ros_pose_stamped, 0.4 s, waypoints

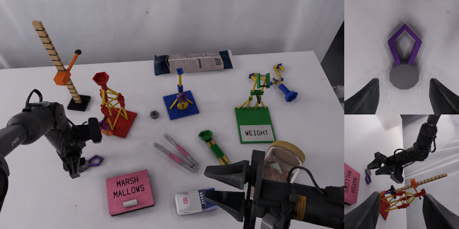R 172 -52 247, 32 93 -17, 49 -1 87, 45. L 339 277 35, 0 0 -100, -95 -31 0, 49. Camera 3 5 707, 58 1 -82, -4 -100 -4
right_pose: {position: {x: 0.1716, y: -0.0525, z: 0.2473}, orientation: {x: -0.303, y: -0.701, z: -0.643, w: 0.048}}
right_gripper: {position: 0.0447}
left_pose: {position: {x: 0.3385, y: 0.2771, z: 0.0351}, orientation: {x: -0.809, y: 0.587, z: 0.001, w: 0.000}}
left_gripper: {position: 0.0486}

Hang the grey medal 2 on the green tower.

right_pose: {position: {x: 0.1716, y: -0.0525, z: 0.2470}, orientation: {x: -0.303, y: -0.702, z: -0.643, w: 0.048}}
right_gripper: {position: 0.0444}
left_pose: {position: {x: 0.3391, y: 0.2767, z: 0.0132}, orientation: {x: -0.809, y: 0.588, z: 0.000, w: 0.002}}
left_gripper: {position: 0.0494}
